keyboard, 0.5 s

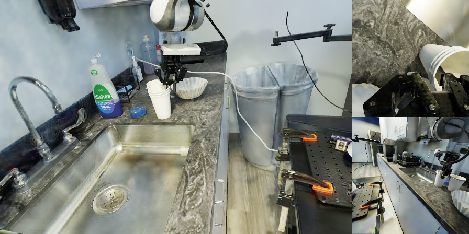R -64 284 770, -17 98 -9, -91 -19 -37, 30. Camera 391, -7 47 88, 99 15 0

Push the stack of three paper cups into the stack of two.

> x1
